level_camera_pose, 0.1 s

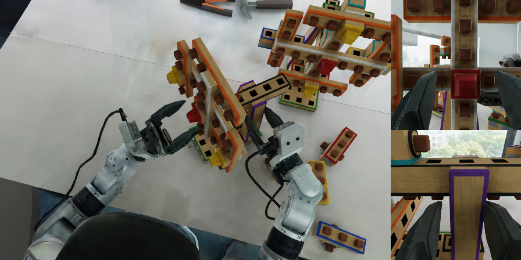R 130 545 258, -45 2 89, 89 0 45, 40. L -15 489 228, 79 -50 37, 43 1 -90, 55. Camera 687, 0 92 38, 100 0 0
R532636315455502589589500545040 L496622307579450537543501410055

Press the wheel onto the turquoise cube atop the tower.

R534634313456501590590500544040 L495621306578450537543500410056
